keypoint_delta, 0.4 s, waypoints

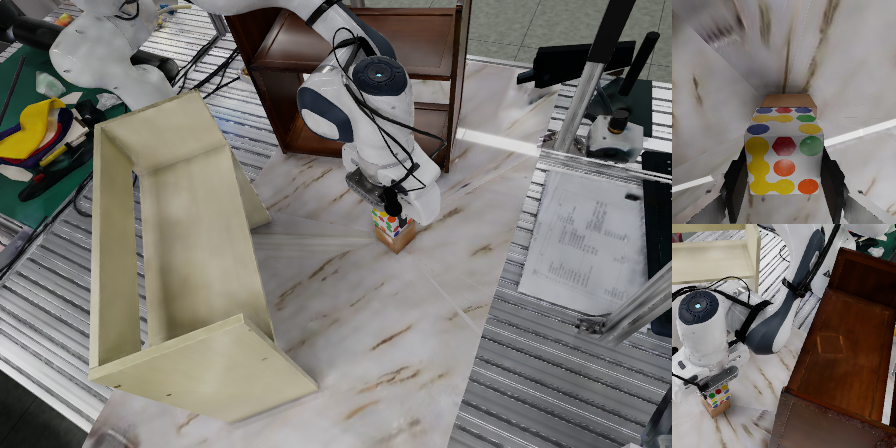R -13 678 442, -2 100 0, 68 1 -74, 55. Camera 771, -15 84 53, 98 18 0

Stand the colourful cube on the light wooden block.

R500500500480500522521500477
